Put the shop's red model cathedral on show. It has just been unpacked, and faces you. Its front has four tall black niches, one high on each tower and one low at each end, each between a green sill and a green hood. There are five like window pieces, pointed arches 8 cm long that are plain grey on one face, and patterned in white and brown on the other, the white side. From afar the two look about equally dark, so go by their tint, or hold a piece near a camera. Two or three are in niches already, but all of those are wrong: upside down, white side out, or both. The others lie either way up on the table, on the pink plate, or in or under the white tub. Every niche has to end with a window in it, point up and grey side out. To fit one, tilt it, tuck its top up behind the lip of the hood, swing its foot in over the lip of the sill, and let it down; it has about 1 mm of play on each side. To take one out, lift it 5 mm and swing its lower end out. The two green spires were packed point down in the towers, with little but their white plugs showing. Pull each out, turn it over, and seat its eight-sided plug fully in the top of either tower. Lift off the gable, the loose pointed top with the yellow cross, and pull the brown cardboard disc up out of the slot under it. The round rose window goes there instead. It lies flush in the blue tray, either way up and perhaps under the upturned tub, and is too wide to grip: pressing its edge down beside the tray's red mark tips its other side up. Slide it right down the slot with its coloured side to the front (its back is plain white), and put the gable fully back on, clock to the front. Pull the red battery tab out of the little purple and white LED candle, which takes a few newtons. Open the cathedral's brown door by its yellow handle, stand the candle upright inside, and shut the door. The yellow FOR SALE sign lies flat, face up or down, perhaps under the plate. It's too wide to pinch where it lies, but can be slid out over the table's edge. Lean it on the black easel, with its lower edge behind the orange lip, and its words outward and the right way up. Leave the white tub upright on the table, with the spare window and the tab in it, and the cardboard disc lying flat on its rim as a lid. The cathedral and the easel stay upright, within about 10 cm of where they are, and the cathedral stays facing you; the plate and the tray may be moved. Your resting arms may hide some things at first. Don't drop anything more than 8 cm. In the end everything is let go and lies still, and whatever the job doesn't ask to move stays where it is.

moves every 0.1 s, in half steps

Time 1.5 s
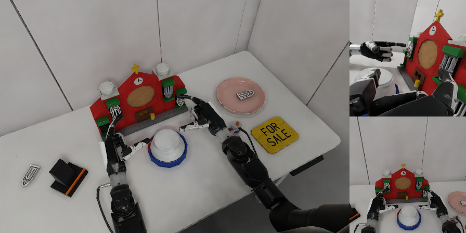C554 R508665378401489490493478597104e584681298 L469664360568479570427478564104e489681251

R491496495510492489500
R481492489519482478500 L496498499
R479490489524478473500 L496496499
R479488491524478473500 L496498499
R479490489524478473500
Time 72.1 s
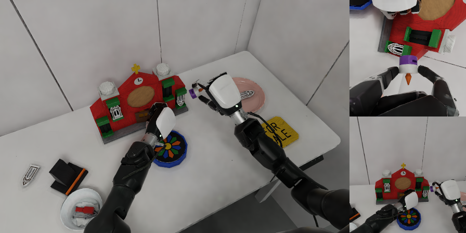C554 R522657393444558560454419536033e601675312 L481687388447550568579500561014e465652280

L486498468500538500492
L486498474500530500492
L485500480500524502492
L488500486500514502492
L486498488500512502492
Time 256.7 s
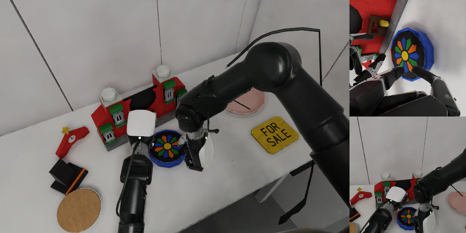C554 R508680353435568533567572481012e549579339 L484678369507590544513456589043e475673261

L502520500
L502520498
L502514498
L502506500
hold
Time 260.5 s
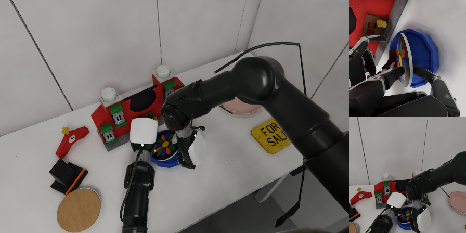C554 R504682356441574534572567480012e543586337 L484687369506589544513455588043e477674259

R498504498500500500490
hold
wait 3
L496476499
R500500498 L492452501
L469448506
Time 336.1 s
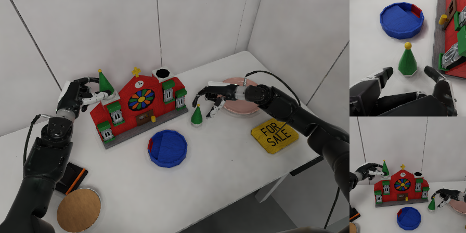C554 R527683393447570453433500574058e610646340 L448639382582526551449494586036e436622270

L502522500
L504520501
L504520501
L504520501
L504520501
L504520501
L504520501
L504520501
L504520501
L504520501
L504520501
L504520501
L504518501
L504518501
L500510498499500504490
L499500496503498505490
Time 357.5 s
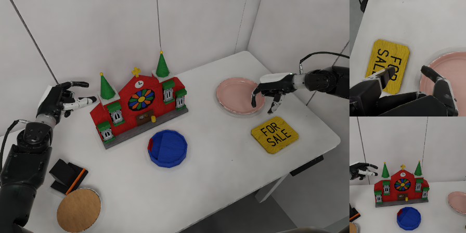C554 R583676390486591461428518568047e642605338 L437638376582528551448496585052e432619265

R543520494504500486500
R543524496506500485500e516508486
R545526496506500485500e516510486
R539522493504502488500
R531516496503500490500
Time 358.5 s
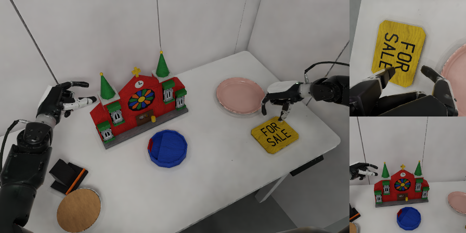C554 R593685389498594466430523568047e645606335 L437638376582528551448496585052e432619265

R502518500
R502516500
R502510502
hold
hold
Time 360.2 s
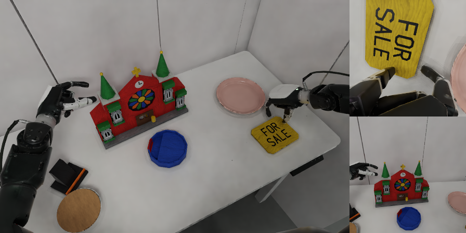C554 R601692392512597478433524570047e645609335 L437638376582528551448496585052e432619265

R508508503505500495500
R512510504505500493500
R508510501505500493500
R504508501
R502506498
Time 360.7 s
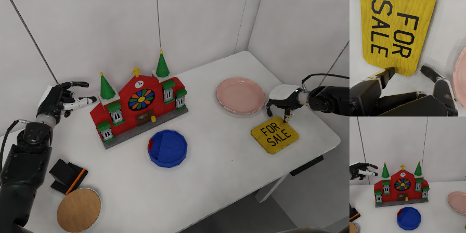C554 R602693393516597482434524571046e645609335 L437638376582528551448496585052e432619265

R502506498
R503506496
R501506496
R503504496
R502504498
R502504498
R502504498
R501504496
R501504496
R501504496
R502504498
R503504490
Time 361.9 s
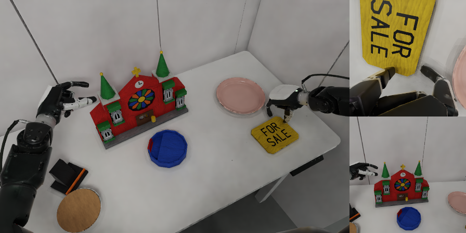C554 R602693393516597482434523571046e645609335 L437638376582528551448496585052e432619265

R503504482
R503504462
R502502444
R502504432
R502504430
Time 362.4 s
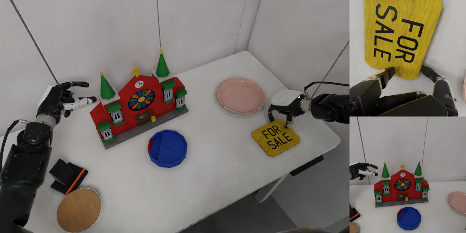C554 R602693386516597484435522573046e649607332 L437638376582528551448496585052e432619265

R500502431
R500502429
R498502429
R500502429
R500502429
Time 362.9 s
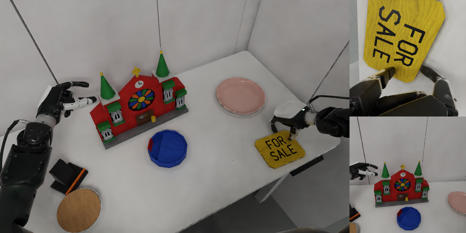C554 R602693373516597484435522573046e653605327 L437638376582528551448496585052e432619265

R500502429
R498502429
R496502429
R497502449e538542449
R500504470e538562443
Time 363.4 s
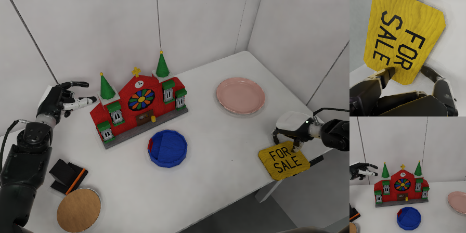C554 R601693361517597484433523570046e657606322 L437638376582528551448496585052e432619265

R506492487e528540458
R507476495498506502500
R506446499
R501420506
R499434510
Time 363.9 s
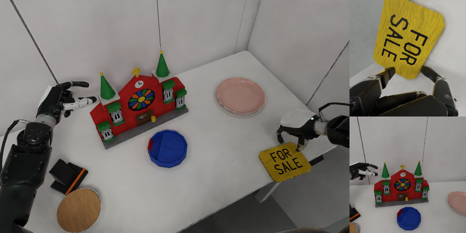C554 R603686360517597481435525572046e661606317 L437638376582528551448496585052e432619265

R496462512
R495484503
R496492499
R496492499
R496492501
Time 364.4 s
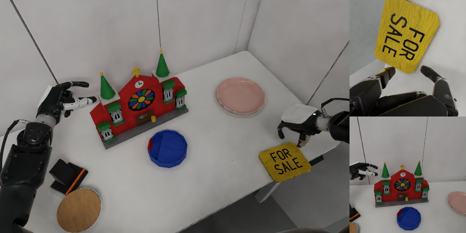C554 R602683361516597483435524572046e661604317 L437638376582528551448496585052e432619265

R498494502
hold
hold
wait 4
R512498475489508509500
R525494453480518515500
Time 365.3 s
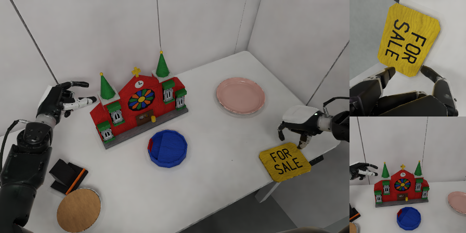C554 R601682359513597479435524572046e662603316 L437638376582528551448496585052e432619265

R540488449480524515500
R543486450480528513500
R539482455480530513500
R534480460482530512500
R529480470484530512500
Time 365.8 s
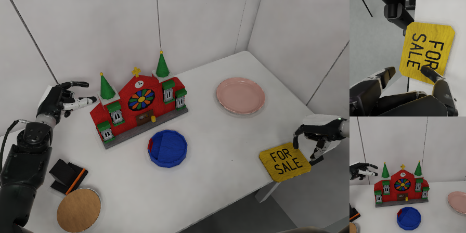C554 R608677347488591460451529582046e664587309 L437638376582528551448496585052e432619265

R526480471484532510500
R525480477487534508500
R523482481489534509500
R518486484489534509500
R518490486487536506500
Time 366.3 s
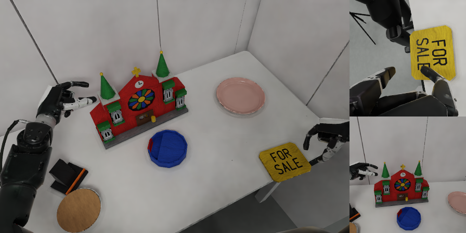C554 R611672344467584457472534590046e662577307 L437638376582528551448496585052e432619265

R518498486487536506500
R516502486489534507500
R513510480487534506495
R509514477485534506495
R506520473485534508500
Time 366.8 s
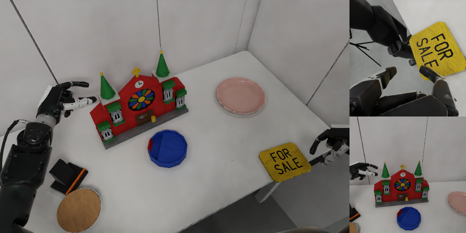C554 R613672341448576461497544590041e661574306 L437638376582528551448496585052e432619265

R504526470483534508500
R501528468480534509500
R497530467480532509500
R494526471480532509495
R494524473481534507495
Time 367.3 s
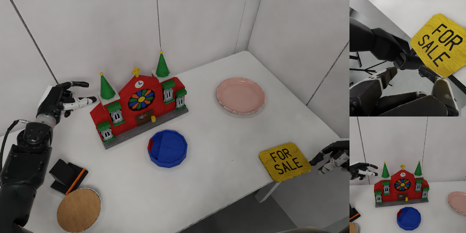C554 R613677334430565470521559578037e662578307 L437638376582528551448496585052e432619265

R495520477483534508500
R495518477483532508500
R497516479481534505500
R499514480481534505500
R498510484483532506500
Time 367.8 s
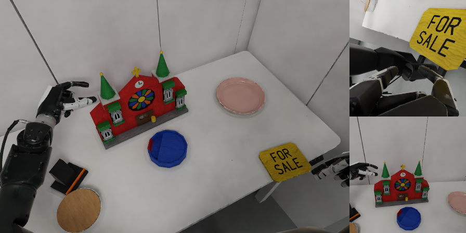C554 R612680330419557484538572559036e663581307 L437638376582528551448496585052e432619265

R500506486485534506500
R502504486487534506500
R504504486487534506500
R508504487487536508500
R510504489489536509500
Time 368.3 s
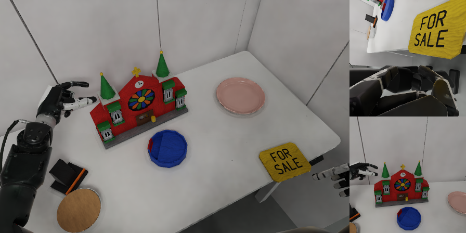C554 R612681329413549504547580537036e663582307 L437638376582528551448496585052e432619265

R511504491489536509500
R511504491491536509500
R513506494492536511500
R513508492492536511500
R515512492494536511500
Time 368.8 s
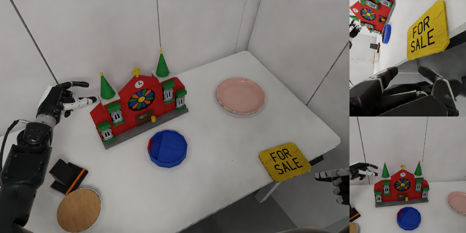C554 R614681329414541530547587517036e663582307 L437638376582528551448496585052e432619265

R513514494496536514500
R511518493496536514500
R511522493494536513500
R505526493496534516500
R501528494495534518500
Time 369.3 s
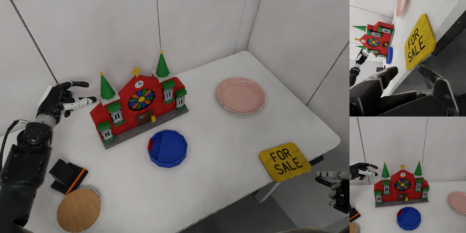C554 R616684330422530555537593502036e665587306 L437638376582528551448496585052e432619265

R495534491495534520500
R491536493495534520500
R485540492495534520500e541590423
R486546484493538521500e540604405
R482548481491540523500
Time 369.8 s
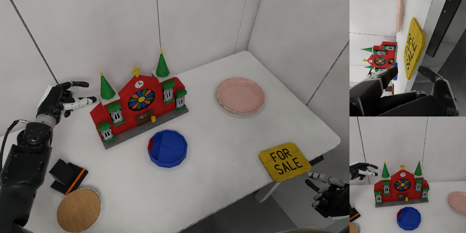C554 R611691331435519573520598492036e670603297 L437638376582528551448496585052e432619265

R478542481491532521500
R475532488494522517500
R484520498497514510500
R491510505497506504500
R494506511e500530472
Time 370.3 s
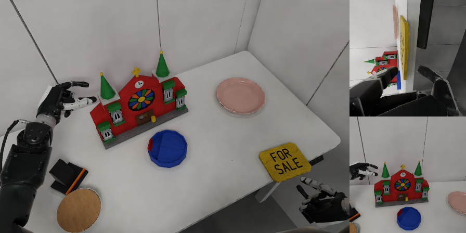C554 R607696330443517581510599486036e672617287 L437638376582528551448496585052e432619265

R494504513e500532470
R492500515
R492502511
R492504511e497528479
R492502511e496534471
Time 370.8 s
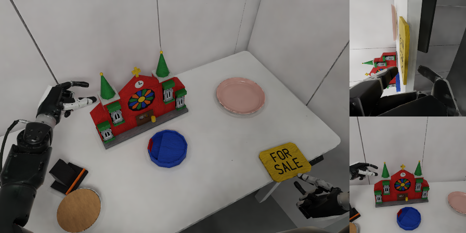C554 R606696333443517581510598486036e672622283 L437638376582528551448496585052e432619265

R495502507
hold
R501504496
R501504494
R501504496
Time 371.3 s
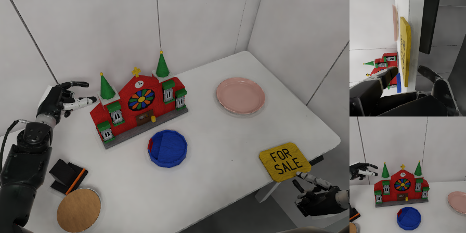C554 R605696334444516581509599486036e672625281 L437638376582528551448496585052e432619265

R501502496
hold
hold
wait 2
R495502509500500500493
R490502517500500500493
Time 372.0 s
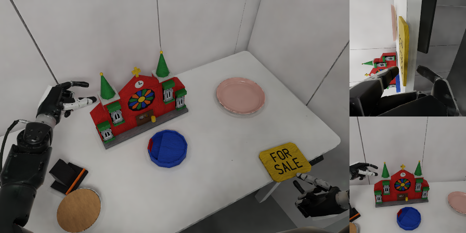C554 R605697334444518581510598485030e671625281 L437638376582528551448496585053e432619265

R487500520e491534489
R487498518e491538480
R490498517
R490498517
R489496519e489530492
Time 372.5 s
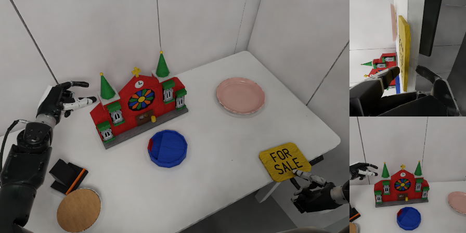C554 R603697337443518580510598485028e670631279 L437638376582528551448496585053e432619265

R490496515e490532486
R492496511501502504474
R497498506502500502474
hold
hold
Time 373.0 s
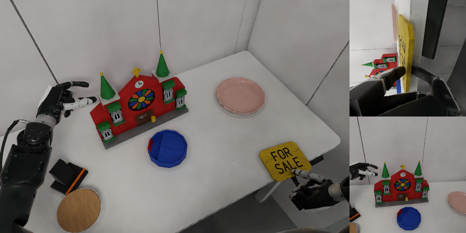C554 R602697339443517581509599486006e669634278 L437638376582528551448496585053e431619265

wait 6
R500474500 L486480486508502487500
R500450500 L469460473514502474500
R483434508505496505499 L459464458520498471494
R467432518511490510499 L453484449522494473494
R472454514509492507499e500502502 L467504459513496482500
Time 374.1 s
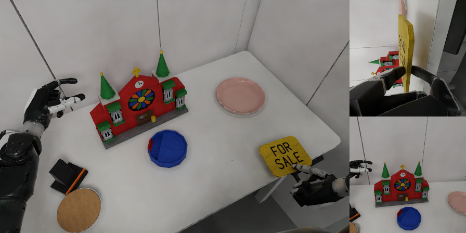C554 R599687340440513579506599488006e670630280 L432630369585504553447494585052e429623258

R463458517513488510499e494514501 L490526454510492485492
R449454517516486514499 L508532445514488484492
R443450518518484517499 L511536437514488484500
R443450518518484517499 L510546429507490481493
R441450516518484517499 L511542423503492476493
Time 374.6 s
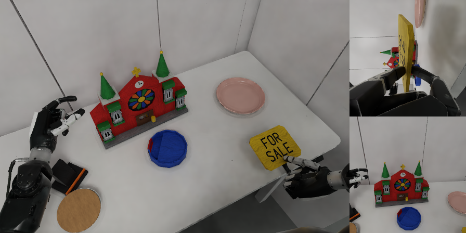C554 R588677343431499572497600498006e668633282 L434634358580487559440493580037e427634245

R441450514518484517499 L513534419503492476500
R438450513520482519499 L517540426501494476500e513562423
R434448513520482519499 L523546435502496472500e524570433
R441454514518486517499 L522548447502496472500
R439458520520488517499 L537558467502496472500
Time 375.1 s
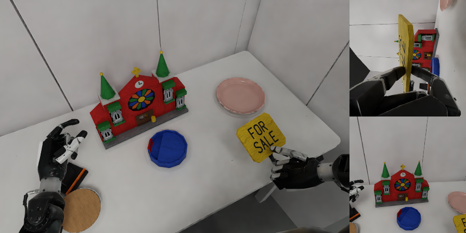C554 R575667346423480561484598511006e665639287 L438641343573470561436502577035e430645231

R430462522522488517499 L549562483504494470500
R432466521520488517499 L551554493504496470500e560586492
R430472526520490517499 L555550500504496474500e567586499
R427476530522492517499 L550542503504494474500
R425476532522492517499 L550542505503494476500
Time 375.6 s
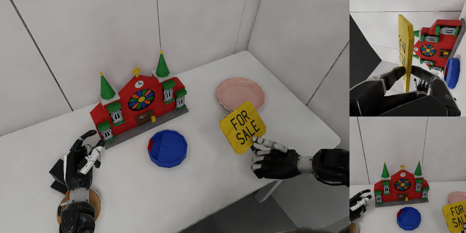C554 R561662350422464550473593524006e657650293 L448650343563455563434511574035e440660229

R421476527522492517499 L543520512502498486500
R421476529522492515499 L533498521501500494500e538534519
R421476527520492517499 L529484524e531526523
R422474525522492517499 L516484514
R422472523524494516499 L509494505
